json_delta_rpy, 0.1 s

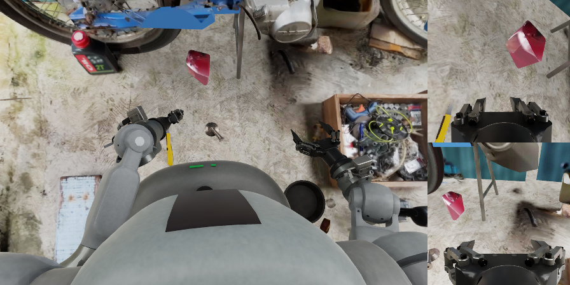R 308 -322 234, 79 24 -56, 28 -96 -3, 97. L 388 94 130, 50 -29 -82, 28 -84 47, 42. Camera 120 10 1000, 18 -5 -98, -3 -100 4

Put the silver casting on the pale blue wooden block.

{"left": {"position": {"x": -2.6, "y": -14.0, "z": -4.4}, "rotation": {"roll": -0.5, "pitch": 2.1, "yaw": 1.2}, "grip": 0.43}}
